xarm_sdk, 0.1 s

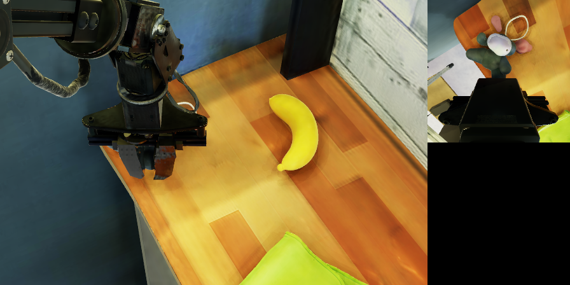R 240 201 35, 0 0 -100, 86 -50 0, 9. Camera 106 -147 529, 31 54 -79, 87 -49 0
arm.set_servo_cartesian([240.5, 201.1, 35.0, 179.9, -0.3, 59.8])
arm.set_gripper_position(159)

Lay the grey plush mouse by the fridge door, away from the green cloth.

arm.set_servo_cartesian([240.2, 201.2, 34.9, 179.9, -0.3, 59.8])
arm.set_gripper_position(97)
